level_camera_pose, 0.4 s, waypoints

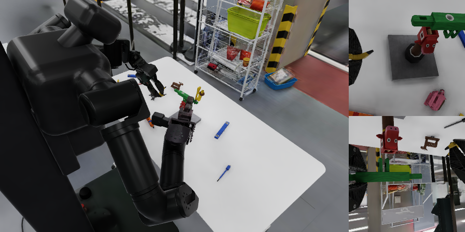R 86 741 889, 23 11 97, 9 -99 9, 16. L -60 803 1006, 49 87 -1, -68 38 -63, 7. Camera 924, 1 69 73, 100 -1 0
R521685472523511597509401509016 L485701502549587499432538437007

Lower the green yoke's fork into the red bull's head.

R522690479524501597501400501000 L485701501549587499432538437000
